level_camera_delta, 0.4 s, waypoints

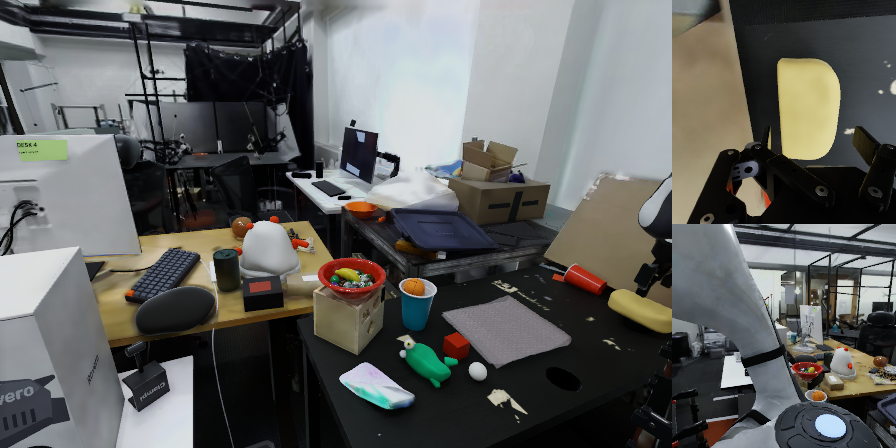R 862 473 765, 9 98 16, -95 14 -29, 88. Camera 597, 0 35 94, 100 0 0

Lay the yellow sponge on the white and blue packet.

R497508503498498503501
